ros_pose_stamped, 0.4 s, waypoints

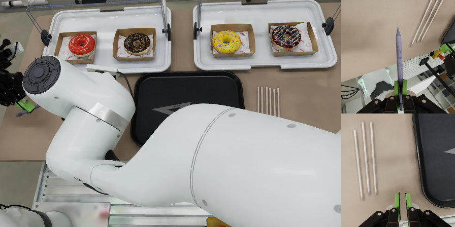R 277 218 61, 18 -3 -98, -14 -99 0, 14. L 305 437 125, -46 -51 -73, 21 -86 47, 9. Camera -6 2 712, 43 6 -90, 1 -100 -7
right_pose: {position: {x: 0.2775, y: 0.2178, z: 0.0605}, orientation: {x: 0.993, y: -0.072, z: 0.089, w: 0.007}}
right_gripper: {position: 0.0139}
left_pose: {position: {x: 0.3048, y: 0.4372, z: 0.1248}, orientation: {x: 0.929, y: 0.039, z: -0.258, w: 0.262}}
left_gripper: {position: 0.0088}

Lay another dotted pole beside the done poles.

right_pose: {position: {x: 0.2803, y: 0.2809, z: 0.0598}, orientation: {x: 0.994, y: -0.073, z: 0.086, w: 0.008}}
right_gripper: {position: 0.0144}
left_pose: {position: {x: 0.3051, y: 0.4369, z: 0.1246}, orientation: {x: 0.929, y: 0.039, z: -0.258, w: 0.263}}
left_gripper: {position: 0.0000}
